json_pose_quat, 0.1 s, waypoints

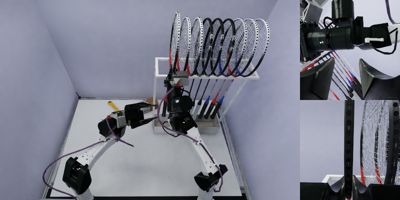R 456 -99 630, 84 2 54, 1 -100 1, 7. L 287 -24 534, -20 -81 55, -78 -21 -59, 44. Camera -124 -2 1129, 62 0 -78, 2 -100 2
{"right": {"position": [0.456, -0.099, 0.630], "rotation": [0.005, -0.482, -0.006, -0.876], "gripper": 0.007}, "left": {"position": [0.287, -0.024, 0.534], "rotation": [0.431, 0.126, -0.455, 0.768], "gripper": 0.044}}

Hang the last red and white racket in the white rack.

{"right": {"position": [0.454, -0.099, 0.628], "rotation": [0.008, -0.477, -0.007, -0.879], "gripper": 0.000}, "left": {"position": [0.286, -0.024, 0.535], "rotation": [0.432, 0.133, -0.456, 0.766]}}
